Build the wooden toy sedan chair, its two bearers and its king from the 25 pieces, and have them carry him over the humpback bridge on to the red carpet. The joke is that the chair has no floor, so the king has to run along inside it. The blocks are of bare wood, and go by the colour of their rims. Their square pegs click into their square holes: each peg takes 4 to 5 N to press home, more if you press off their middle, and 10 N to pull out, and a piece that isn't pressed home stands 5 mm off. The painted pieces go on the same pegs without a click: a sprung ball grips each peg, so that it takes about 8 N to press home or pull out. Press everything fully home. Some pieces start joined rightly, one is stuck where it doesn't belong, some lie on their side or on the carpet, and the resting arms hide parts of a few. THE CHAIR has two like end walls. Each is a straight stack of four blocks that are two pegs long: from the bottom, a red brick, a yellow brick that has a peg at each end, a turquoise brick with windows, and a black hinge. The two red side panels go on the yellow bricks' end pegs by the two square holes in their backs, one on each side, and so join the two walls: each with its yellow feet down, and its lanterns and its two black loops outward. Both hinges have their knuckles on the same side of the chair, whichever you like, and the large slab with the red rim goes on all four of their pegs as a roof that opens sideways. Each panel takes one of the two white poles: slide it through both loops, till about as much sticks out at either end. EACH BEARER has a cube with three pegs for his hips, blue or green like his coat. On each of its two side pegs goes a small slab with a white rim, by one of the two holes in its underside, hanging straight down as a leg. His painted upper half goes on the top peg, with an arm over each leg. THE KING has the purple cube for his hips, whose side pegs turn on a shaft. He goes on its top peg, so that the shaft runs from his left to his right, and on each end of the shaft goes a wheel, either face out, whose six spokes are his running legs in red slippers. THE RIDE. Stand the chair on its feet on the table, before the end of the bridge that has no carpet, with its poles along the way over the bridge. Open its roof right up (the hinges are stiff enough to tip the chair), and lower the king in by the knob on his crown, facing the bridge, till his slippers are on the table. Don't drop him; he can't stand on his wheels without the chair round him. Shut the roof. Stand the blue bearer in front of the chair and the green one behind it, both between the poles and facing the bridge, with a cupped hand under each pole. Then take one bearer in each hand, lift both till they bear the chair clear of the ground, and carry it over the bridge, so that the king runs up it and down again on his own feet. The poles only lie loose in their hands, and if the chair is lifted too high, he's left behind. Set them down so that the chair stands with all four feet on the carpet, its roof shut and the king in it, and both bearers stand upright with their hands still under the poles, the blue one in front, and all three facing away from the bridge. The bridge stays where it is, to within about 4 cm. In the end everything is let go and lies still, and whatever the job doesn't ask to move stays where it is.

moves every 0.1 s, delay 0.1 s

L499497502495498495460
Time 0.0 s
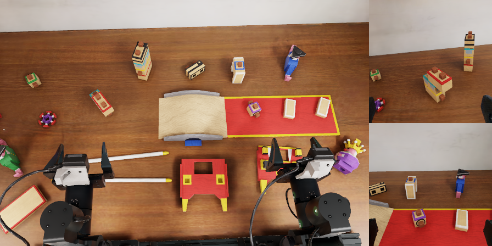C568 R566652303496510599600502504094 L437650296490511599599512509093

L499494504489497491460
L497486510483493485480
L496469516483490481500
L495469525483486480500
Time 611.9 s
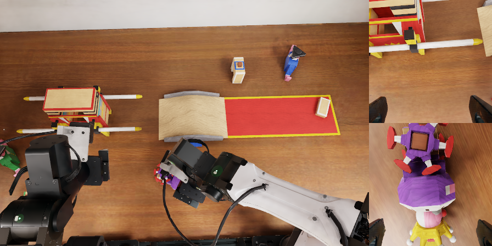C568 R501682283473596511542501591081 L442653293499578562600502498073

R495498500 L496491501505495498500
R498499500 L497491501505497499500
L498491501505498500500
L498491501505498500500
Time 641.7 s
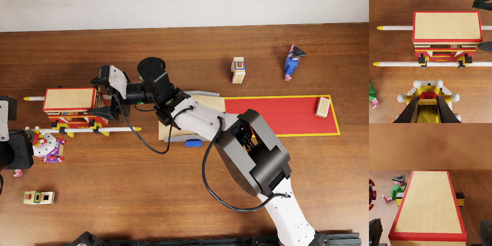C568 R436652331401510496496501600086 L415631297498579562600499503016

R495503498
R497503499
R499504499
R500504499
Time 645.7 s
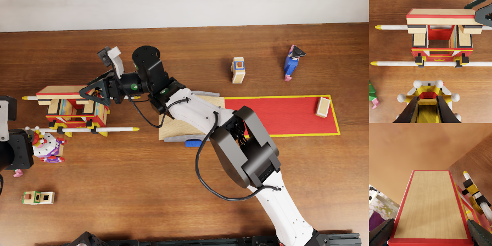C568 R433652336401508490498568573063 L415631297498579562600499503016

R504499500497498500490
R504499500498498500490
R504500500498498500490
R504500501
R504499501
R504499501
R504499500
R504499501
R504499501
R504499501
R504499500
R503500500499499500525
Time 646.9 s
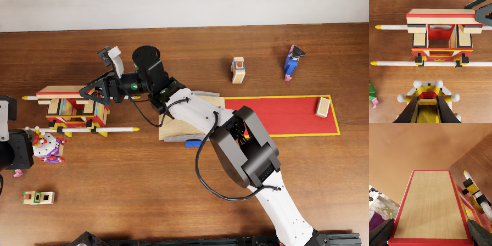C568 R433652336401508490498569572063 L415631297498579562600499503016

R502500500499499500525
R502500500499499500520
R502500501
R502499501
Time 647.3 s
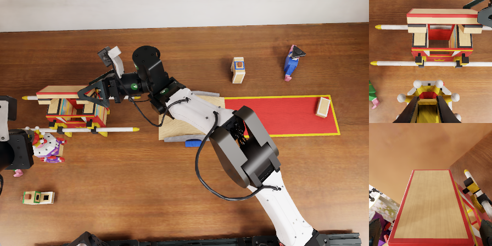C568 R433652336401508490498570571087 L415631297498579562600499503016

R502498502
R502498502
R502497502
R502497502
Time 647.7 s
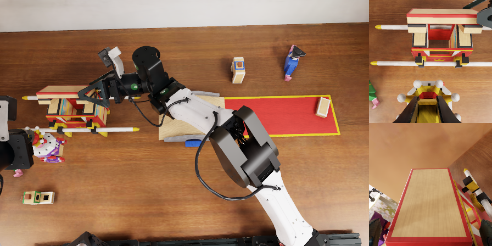C568 R433652335401508490498571570087 L415631297498579562600499503016

R502496502
R503496502
R503496502
R502496502
R502496501
R502496501
R511496503
R520495504
R528495503
R535492505
R534483506503501502500
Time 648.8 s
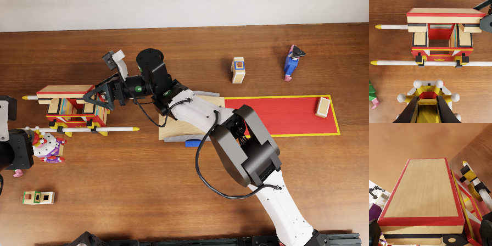C568 R436656335401509487498573569087 L415631297498579562600499503016

R531477507505501503500
R522476503513501503500
R514474497521499505500
R509473493533499506500
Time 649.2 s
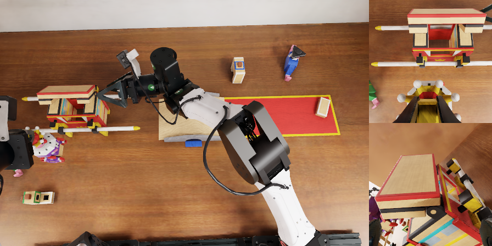C568 R443658337401510489500572569087 L415631297498579562600499503016

R507475492541499507500
R506476492547500507500
R506476494550501507500
R505477494551501507461
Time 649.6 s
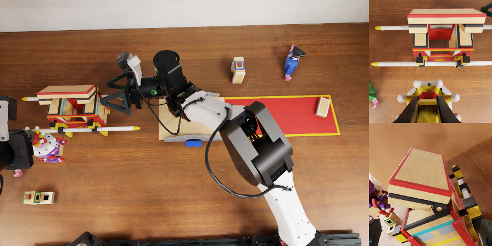C568 R444657336401508490495546589087 L415631297498579562600499503016

R504476493552501508461
R503477491552501507481
R502478490551501507500
R502478490551501507500
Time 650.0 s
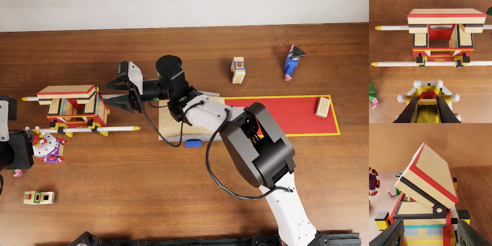C568 R445656335400506493493501600048 L415631297498579562600499503016

R502477491550501507500
R503478491546502506500
R503478492543502506500
R503478493537502505500
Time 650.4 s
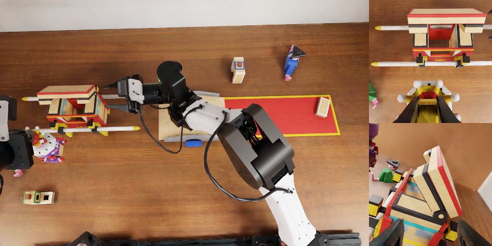C568 R444655332400504494493459591047 L415631297498579562600499503016

R503478493532502505500
R503478494525501504500
R503478494520501504500
R503478495514501503500
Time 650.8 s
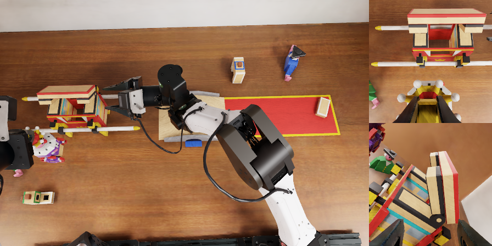C568 R444655331400503495494436577047 L415631297498579562600499503016

R503479495510501503500
R503479495507501503500
R503479495506501503500
R503480495505501502500
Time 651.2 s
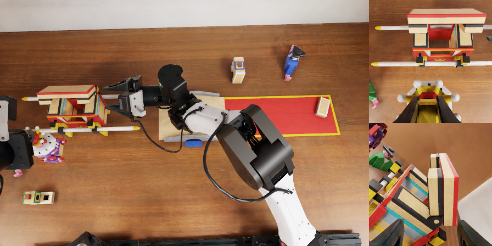C568 R445655331400502495495432573047 L415631297498579562600499503016

R503480495505501502500
R503480495504501502500
R503480495504501502500
R503480495504501502500
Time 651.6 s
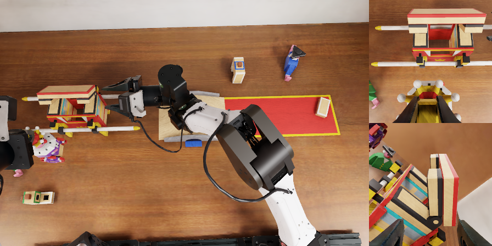C568 R445655331400502495495431572047 L415631297498579562600499503016

R503480495504501502500
R503480495504501502500
R503480495504501502500
R502481497504501502500
R501487498503501502500
R501496499
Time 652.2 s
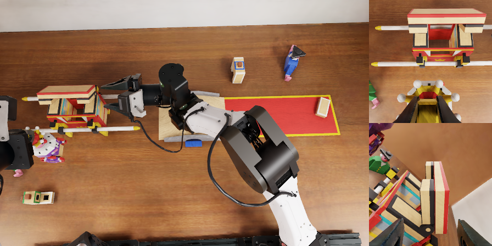C568 R445650330400500495496429570047 L415631297498579562600499503016

R501502500
hold
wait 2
R491500500
R483500500
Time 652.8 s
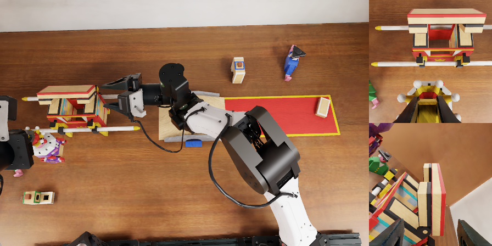C568 R445649330400500496497428570047 L415631297498579562600499503016

R482499500
R480500503
R482507506
R483511507
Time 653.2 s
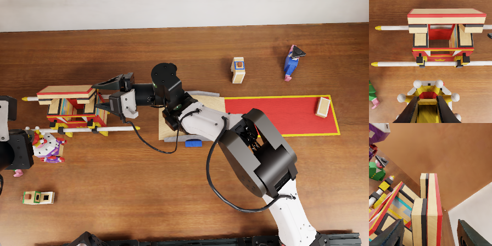C568 R440645328400499495498427568047 L415631297498579562600499503016

R486516506498500497500
R487517506498500497500
R487515506
R487514505
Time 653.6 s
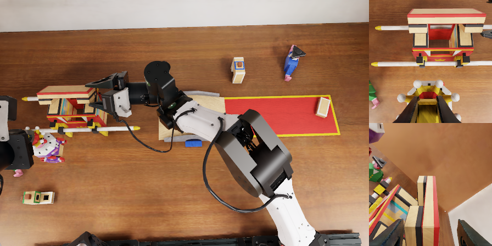C568 R437645328400499495497427569047 L415631297498579562600499503016

R489514505
R490514506
R490515506
R492515506
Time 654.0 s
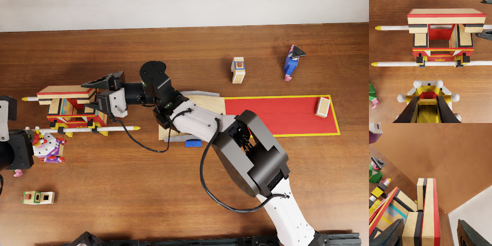C568 R435645328400499495497427568047 L415631297498579562600499503016

R493515506
R494515506
R495515506
R495515506
R495515506
R495515506
R495515506
R495515506
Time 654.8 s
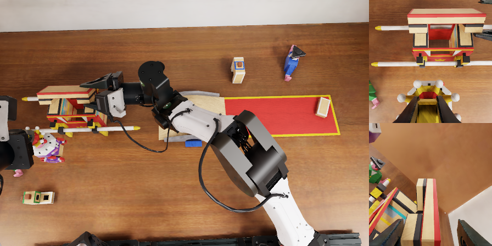C568 R434645328400499495497427568047 L415631297498579562600499503016

R497513504
R498508502
R499502501
hold
